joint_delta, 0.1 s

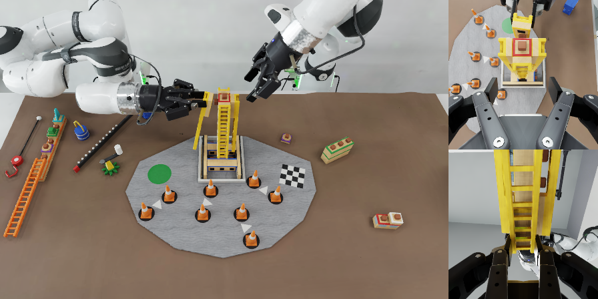R joints -72 99 89 -151 -18 176 102, 449 -65 284, 13 99 11, -99 13 0, 31. L joints -50 -12 17 -117 -26 119 70, 450 53 322, 0 -50 -87, -100 0 0, 72. Camera 1055 -45 890, -59 4 -81, 3 100 3

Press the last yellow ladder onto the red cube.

R496504499496499499498469 L500499499497501503499501
